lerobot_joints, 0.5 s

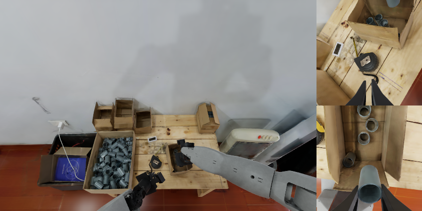R joints -31 -32 78 81 -103 -36 -54, 439 -90 174, 9 -3 -100, 17 -99 4, 27. L joints -7 37 -51 -94 -3 18 -7, 365 81 192, 64 -39 -66, -74 -52 -42, 7. Torso joints -30. Base. Camera 159 60 1084, 60 -1 -80, 0 -100 1
{"right_j1.pos": -30.7, "right_j2.pos": -31.9, "right_j3.pos": 77.6, "right_j4.pos": 80.9, "right_j5.pos": -102.9, "right_j6.pos": -36.0, "right_j7.pos": -54.4, "right_grip.pos": 31, "left_j1.pos": -7.0, "left_j2.pos": 37.3, "left_j3.pos": -50.8, "left_j4.pos": -93.7, "left_j5.pos": -3.5, "left_j6.pos": 17.5, "left_j7.pos": -7.3, "left_grip.pos": 8, "t1.pos": -30.0, "forward.pos": 0.0, "left.pos": 0.0, "turn_left.pos": 0.0}

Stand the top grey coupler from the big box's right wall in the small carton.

{"right_j1.pos": -31.4, "right_j2.pos": -29.4, "right_j3.pos": 79.6, "right_j4.pos": 74.7, "right_j5.pos": -101.5, "right_j6.pos": -33.9, "right_j7.pos": -51.4, "right_grip.pos": 19, "left_j1.pos": -6.4, "left_j2.pos": 36.4, "left_j3.pos": -51.8, "left_j4.pos": -94.1, "left_j5.pos": -4.4, "left_j6.pos": 22.3, "left_j7.pos": -6.5, "left_grip.pos": 0, "t1.pos": -30.0, "forward.pos": 0.0, "left.pos": 0.0, "turn_left.pos": 0.0}
